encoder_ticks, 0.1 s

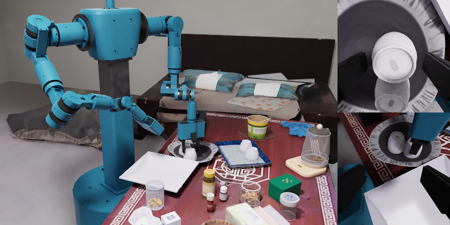R joints 149 -83 -24 98 29 -32 -146, 299 68 163, 5 67 -74, 100 -7 0, 72. L joints -94 -95 135 -95 0 97 -24, 384 202 67, 4 -6 -100, -36 -93 4, 72. Torso joints 188. Base. Camera 1495 -1004 875, -68 64 -34, 69 73 0
3742,1108,1771,3165,2381,1683,391,72,978,964,3588,966,2048,3156,1769,72,188,0,0,2048

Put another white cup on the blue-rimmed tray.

3742,1108,1771,3165,2381,1683,391,72,978,970,3593,986,2044,3134,1766,72,188,0,0,2048
